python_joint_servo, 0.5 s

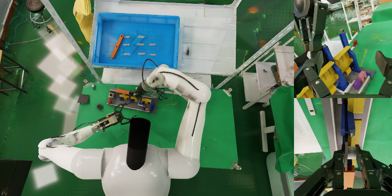R joints 128 -76 -94 71 -73 -70 -115, 429 28 190, 7 34 -94, -98 20 0, 18. L joints -53 32 91 -69 -28 68 94, 324 39 198, 45 -89 -5, -86 -43 -27, 88. Camera 40 -42 1347, 30 -1 -95, -1 -100 1
right.servo_j([2.236, -1.320, -1.644, 1.231, -1.271, -1.218, -2.007])
right.gripper.move(0.018)
left.servo_j([-0.925, 0.557, 1.595, -1.202, -0.483, 1.180, 1.643])
left.gripper.move(0.088)

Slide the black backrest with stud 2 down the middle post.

right.servo_j([2.211, -1.318, -1.654, 1.238, -1.290, -1.194, -2.005])
right.gripper.move(0.000)
left.gripper.move(0.089)
